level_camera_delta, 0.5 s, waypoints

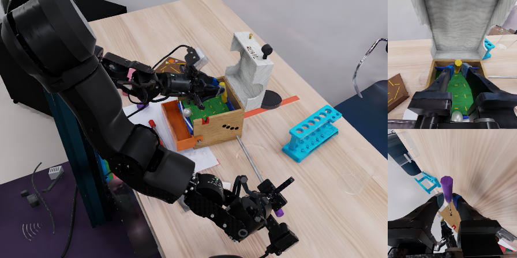R 165 721 479, 41 63 66, -68 69 -24, 16. L 68 643 749, 90 32 29, 31 -1 -95, 14. Camera 771, 0 73 69, 100 0 0

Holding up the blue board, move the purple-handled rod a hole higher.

R497499509500500500484 L500500500500500500486
